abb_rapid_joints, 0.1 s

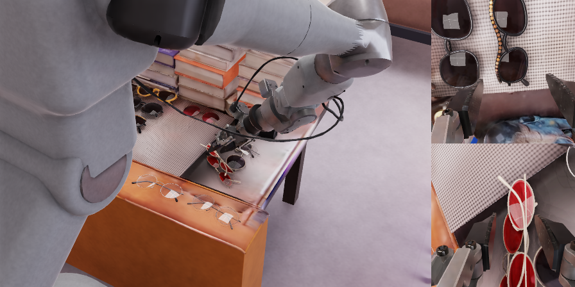R joints 2 66 -91 57 82 -13 -35, 443 6 35, -10 62 -77, 81 -40 -42, 40. L joints 15 -35 43 -81 7 26 64, 436 350 92, 0 1 -100, -100 -7 0, 59. Camera -392 -536 864, 65 43 -63, 55 -83 1
T_ROB_R: MoveAbsJ [2.4,66.2,-90.6,56.8,82.4,-13.3,-35.4], vmax, fine, tool0;
T_ROB_R: g_MoveTo 39.8;
T_ROB_L: MoveAbsJ [14.6,-34.6,43.3,-81.0,7.0,26.5,63.5], vmax, fine, tool0;
T_ROB_L: g_MoveTo 59.2;

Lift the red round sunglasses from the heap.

T_ROB_R: MoveAbsJ [1.2,67.7,-90.5,54.5,82.4,-12.8,-35.8], vmax, fine, tool0;
T_ROB_R: g_MoveTo 38.4;
T_ROB_L: g_MoveTo 59.8;
